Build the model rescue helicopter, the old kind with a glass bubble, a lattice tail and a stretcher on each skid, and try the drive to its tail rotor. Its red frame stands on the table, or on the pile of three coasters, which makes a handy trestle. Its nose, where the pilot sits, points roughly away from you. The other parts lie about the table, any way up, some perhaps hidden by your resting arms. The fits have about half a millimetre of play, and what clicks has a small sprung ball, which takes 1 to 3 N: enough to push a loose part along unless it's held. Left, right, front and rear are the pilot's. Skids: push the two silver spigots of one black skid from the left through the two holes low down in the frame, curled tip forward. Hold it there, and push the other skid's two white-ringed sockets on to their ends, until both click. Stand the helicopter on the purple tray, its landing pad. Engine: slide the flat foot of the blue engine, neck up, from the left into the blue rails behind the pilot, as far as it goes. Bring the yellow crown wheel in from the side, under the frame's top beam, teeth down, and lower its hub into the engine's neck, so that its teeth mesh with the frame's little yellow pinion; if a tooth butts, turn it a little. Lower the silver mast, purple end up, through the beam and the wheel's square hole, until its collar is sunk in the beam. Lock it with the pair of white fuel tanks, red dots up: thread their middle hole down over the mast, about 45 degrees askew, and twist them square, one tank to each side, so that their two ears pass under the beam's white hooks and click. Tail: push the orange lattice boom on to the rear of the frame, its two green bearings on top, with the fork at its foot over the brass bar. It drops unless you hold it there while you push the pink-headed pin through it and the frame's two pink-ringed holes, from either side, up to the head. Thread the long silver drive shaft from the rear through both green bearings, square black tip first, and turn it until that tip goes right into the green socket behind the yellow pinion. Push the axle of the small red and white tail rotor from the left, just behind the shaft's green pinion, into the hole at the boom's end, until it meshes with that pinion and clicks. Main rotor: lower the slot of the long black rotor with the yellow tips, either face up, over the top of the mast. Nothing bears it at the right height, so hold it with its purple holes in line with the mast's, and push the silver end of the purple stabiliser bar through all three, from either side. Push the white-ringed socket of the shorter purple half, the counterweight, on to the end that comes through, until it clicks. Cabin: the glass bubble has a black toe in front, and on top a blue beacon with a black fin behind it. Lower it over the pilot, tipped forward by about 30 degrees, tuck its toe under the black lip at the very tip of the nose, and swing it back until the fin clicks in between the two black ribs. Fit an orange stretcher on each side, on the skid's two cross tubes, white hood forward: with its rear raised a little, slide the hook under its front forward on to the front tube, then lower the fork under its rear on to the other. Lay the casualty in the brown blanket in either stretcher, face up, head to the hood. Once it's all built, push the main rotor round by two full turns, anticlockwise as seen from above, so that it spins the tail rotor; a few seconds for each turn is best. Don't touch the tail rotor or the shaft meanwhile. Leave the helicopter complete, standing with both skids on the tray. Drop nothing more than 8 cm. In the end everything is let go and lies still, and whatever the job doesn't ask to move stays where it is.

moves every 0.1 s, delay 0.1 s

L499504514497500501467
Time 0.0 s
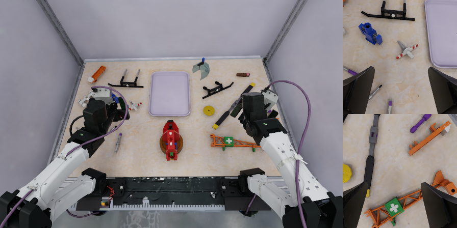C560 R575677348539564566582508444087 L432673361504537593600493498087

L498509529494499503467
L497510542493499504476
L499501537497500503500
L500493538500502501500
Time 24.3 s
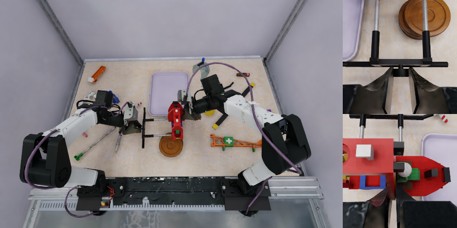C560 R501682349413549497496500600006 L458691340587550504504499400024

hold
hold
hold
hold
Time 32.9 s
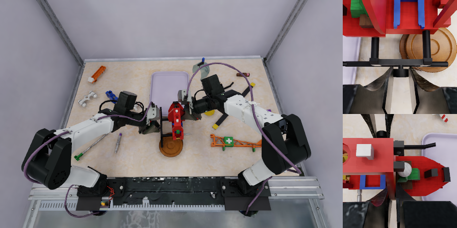C560 R501682349413549497496500600006 L479692341585552505506500400024

R487511464 L489511464
R488508465 L489509466
R489506468502501500495 L490508470503500499490
R493504478 L494506480503500499490
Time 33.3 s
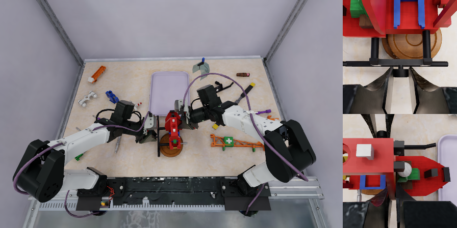C560 R498686339413549494495503600006 L475696331584554504506497400024

R494504481 L494505483503500499490
R494504484503501500495 L494505486504500498490
R493505482503501500495 L494506484503500498490
R495504485503501500495 L495505486503500498490
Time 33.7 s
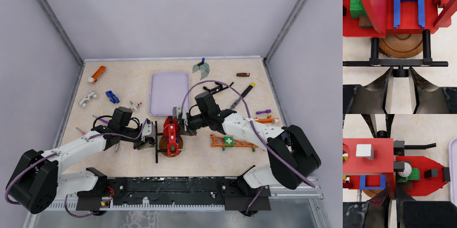C560 R496688333412548494495503600006 L473698325584555504506497400024

R497504491503502500495 L498506492504500498490
R498506494503502500495 L499507496504500498490
R499507496503502499495 L499508498504500498490
R499507498504502499495 L500509501504500497490
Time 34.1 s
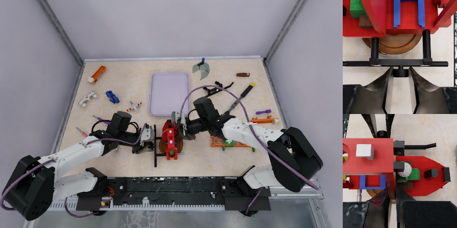C560 R495690330412548494495503600006 L472700321583555504506497400024

R499507500504501499495 L500509502504500497490
R500509501504501499495 L500511503504500497490
R499507501503501500495 L500509503504500498490
R499506501503501500495 L499507503504500498490
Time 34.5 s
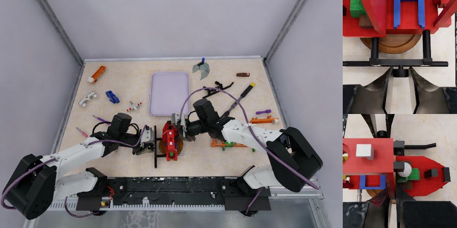C560 R495692329413548495495502600006 L472702321584555504506498400024

R499503501503501500495 L499504503504500498490
R499502501 L499503502503500498490
R499502501 L499503502503500498490
R499502501 L499503502503500498490
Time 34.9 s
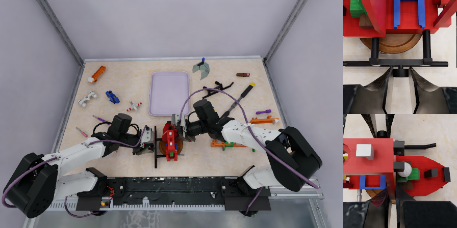C560 R495693329412548495495502600006 L472703321584555504506498400024

R499502501 L499503502503500498490
R499501501 L499502502
L499501502
L499501501
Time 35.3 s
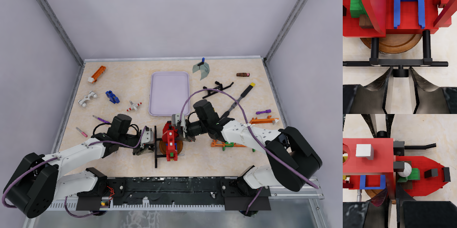C560 R495693329412548495495501600006 L472703321584554505506499400024

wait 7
R499501501502501500525
R499501501501501500525
R500502500501501499522
R502504498 L500501498
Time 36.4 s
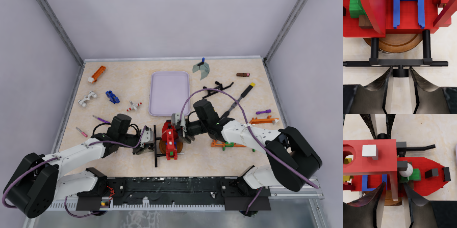C560 R494692330411546496496500600029 L472703322584554507508500400024

R502505498 L501500497
R502505497 L501500497
R502505497 L501500497
R502505497 L501500497
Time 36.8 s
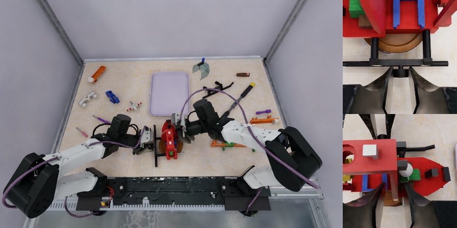C560 R494692330412546497496500600029 L472703322584554507508501400024

R502505497 L501500497
R503505497 L500500497
R503505497 L501500497
R503505497 L501500498
R503505497 L501500498
R503505497 L501500498
R503505497 L501500498
R503505497 L501500498
R503505497 L501500498
R503505497 L500499498
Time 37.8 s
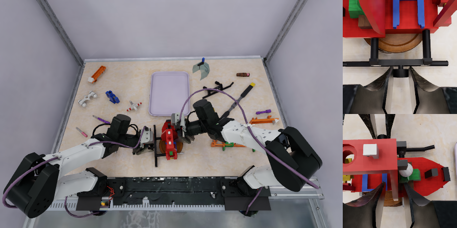C560 R494692330412546497496500600029 L472704322584554507507501400024

R503505497 L500499498
R503505497 L501499498
R509502498 L501499498
R514499499 L501499498
R524494499 L501499498
R532490499
R539490497497500497500
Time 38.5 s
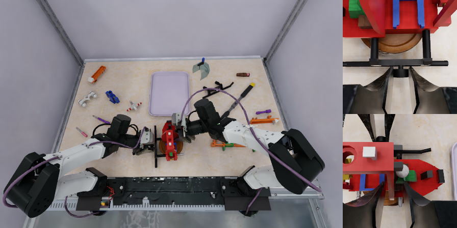C560 R495689331410545498495495600029 L472703321585553504505501400024

R544495493493500494500 L498501503500497501490
R540502498492503492500 L497501504500496502490
R534506501491505490500 L497501504500496502490
R528510504490508490524 L497502504500496502490
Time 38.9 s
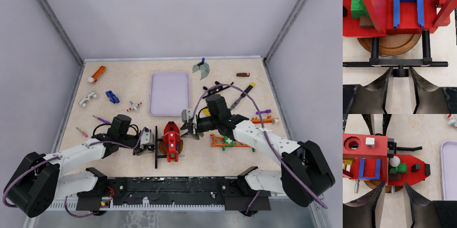C560 R502683333409542500496491600030 L473703321586552503503501400024

R526515502487509489524 L497502504500496502490
R530517510485514487517 L497502504500497502490
R534518518485518486500 L497502504500497502490
R538520527483523484500 L497502504500497502490
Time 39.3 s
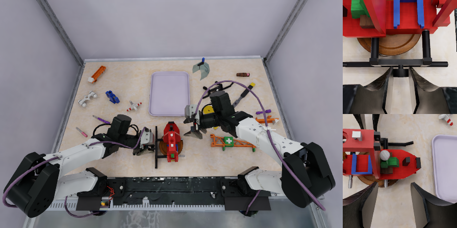C560 R506681337410544505501491600054 L473703321586552503504500400024

R542524530481526483500 L497502504501497502490
R538526521480523484500 L497502504501497502490
R539525521480523484500 L497502503501498502490
R540525522479524485500 L497502503
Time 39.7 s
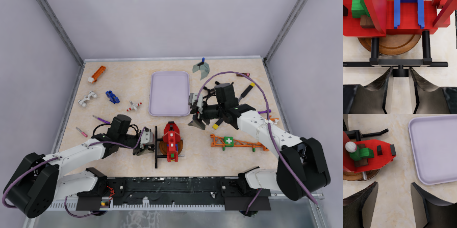C560 R512681349416550520519493598054 L473703321585552504505500400024

R539524520480522486500 L498502503
R541525522480524486500 L498502503
R542526521479524486500 L498502502
R540525518479523486500 L498502502
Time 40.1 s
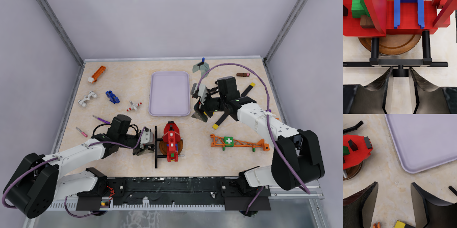C560 R518682360423556531535496594054 L473703321585552504505500400024

R543524521479524486500 L498502502
R544525520479524486500 L498502502
R544524518480524487500 L498502502
R546525519480524487500 L499502501
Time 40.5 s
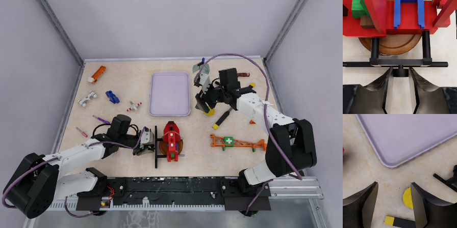C560 R524682372433562540550498586054 L473703321585552504505500400024

R546526518479525487500 L499502501
R546525518480524488500
R547525518480525488500 L499501501
R548526517480525488500
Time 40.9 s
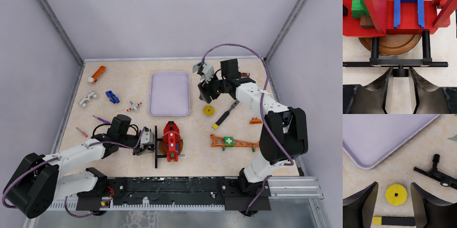C560 R532684385446568549566499575054 L473703321585552504505500400024

R548525517480525488500
R549525517480525488500
R550525516480525488500
R550525513480524489500
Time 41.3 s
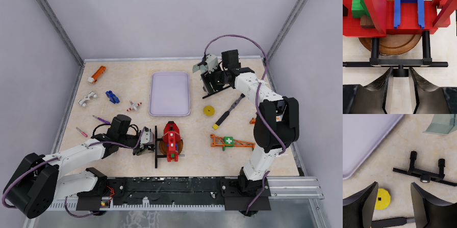C560 R538684397457572554577498564054 L473703321585552504505500400024

R542525500481519491500
R540525494482516492500
R537525491482513494500
R536522495483511494500
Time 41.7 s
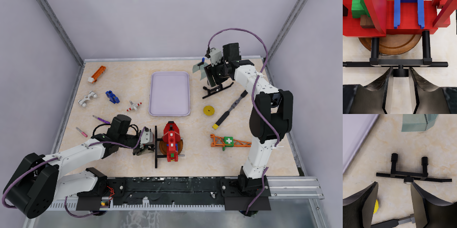C560 R544685406467576557585497553054 L473703321585552504505500400024

R535522494484510495500
R531523486484509495500
R527527481484508495500
R524528480484507495500
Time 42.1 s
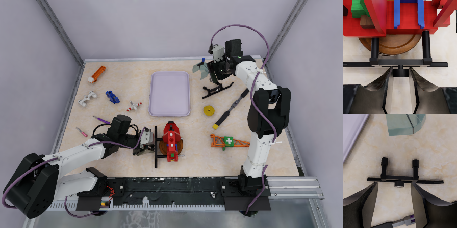C560 R547686410469576557586497550054 L473703321585552504505500400024

R524530481485507495500
R523531482485507496500
R523530483486507496500
R523530484486507496500
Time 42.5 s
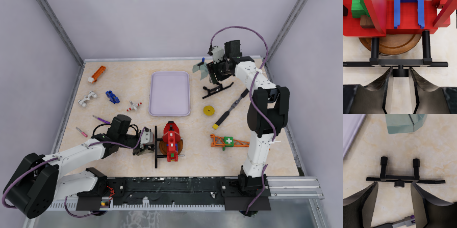C560 R547688410470577556587498550054 L473703321585552504505500400024

R523529484486507496500
R524527482486507496500
R524524482487507496500
R524521482488507496500
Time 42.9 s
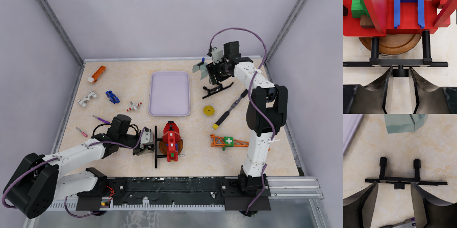C560 R547690410470578555587498550054 L473703321585552504505501400024

R523521482487507496500
R523522480487507496500
R521521480487506496500
R515519480488504497500
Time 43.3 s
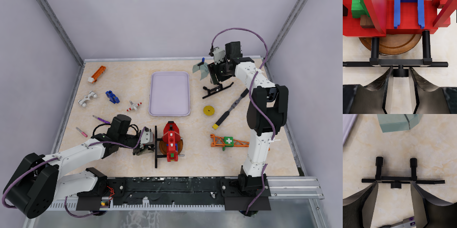C560 R550691411472578556588498547054 L473703321585552504505501400024

R506514481489502498500
R500510483491500499500
R498506487494499499500
R498502492497499500500
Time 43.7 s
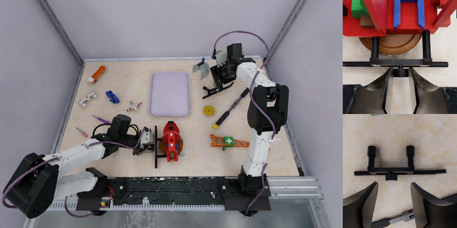C560 R554695407476583550590499544054 L473703321585552505505501400024

R497500497
R498499499
R498498500
R499498501
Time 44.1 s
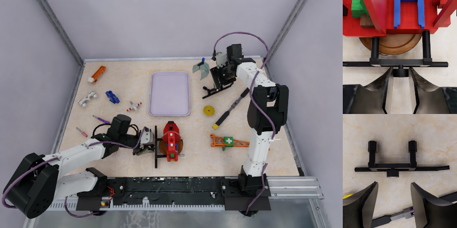C560 R554696406477585548590500544054 L473703321585552505505501400024

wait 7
R497504500
R496510500
R496514500
R496514502
R496512504
R496512505
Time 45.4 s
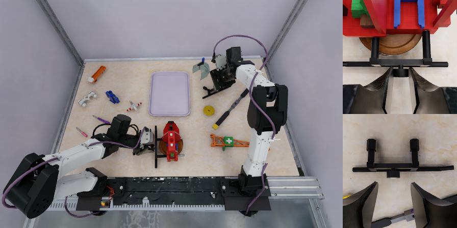C560 R554699405477585548590500544054 L473703321585552505505501400024

R496515504
R496517503
R496519503
R495520502
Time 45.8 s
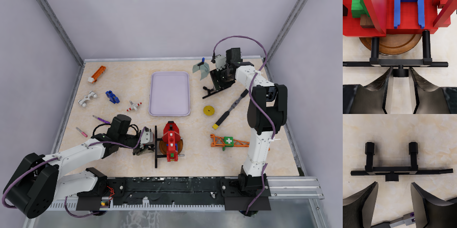C560 R554700406477584550590499544054 L473703321585552505505501400024

R495520502
R495519502
R495517501
R496514501
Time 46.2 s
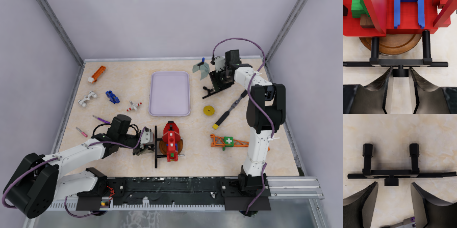C560 R554703407476584549590499544054 L473703321585552505505501400024

R496512500
R496510500
R496511500
R496511499
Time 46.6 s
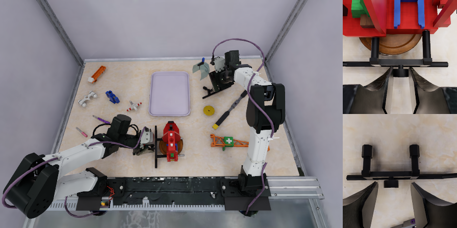C560 R554704407476583550590499544054 L473703321585552505505501400024

R497510499
R498506498
R499502500
hold
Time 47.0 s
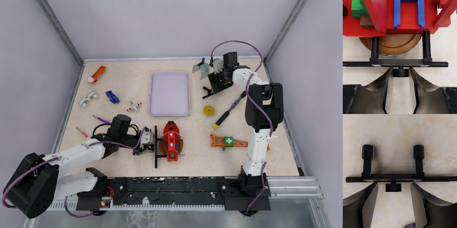C560 R553707407476584548590500545054 L473703321585552505505501400024

hold
hold
hold
R500499500499500500460
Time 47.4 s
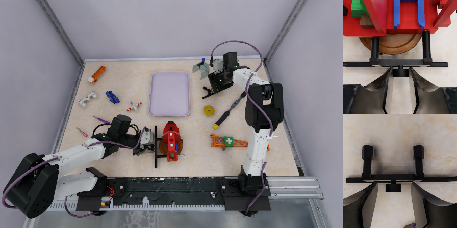C560 R553707407476584548590500544054 L473703321585552505505501400024

R500499500499500500460
R500499500499500500460
R500499500500500500478
R500499500500500500478
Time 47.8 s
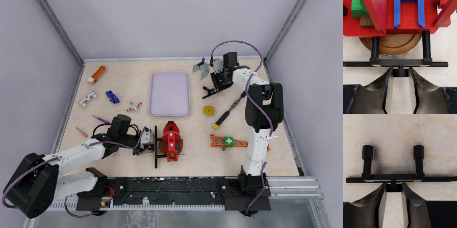C560 R553707407476584548590500544024 L473703321585552505505501400024

R500499500500500500478
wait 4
R500491500
R500484500
R500471500
R500460502
R499461501502496501490
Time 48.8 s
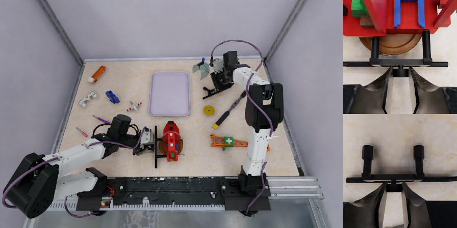C560 R553705406476586546590501544024 L473703321585553505505501400024

R499466498502492501490
R496471488502485503490
R495471480502479504490
R491469471504475505490
